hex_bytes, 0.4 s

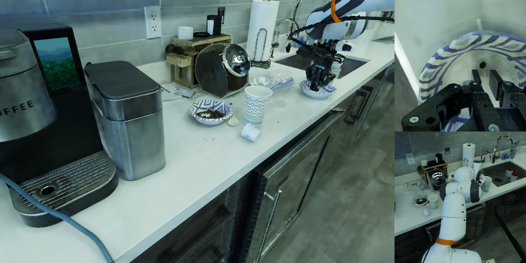R 513 380 929, 0 100 -1, -42 1 91, 19. Camera 404, 1 55 84, 100 -2 0

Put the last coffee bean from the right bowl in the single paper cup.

7F97FC80A800800800C5C
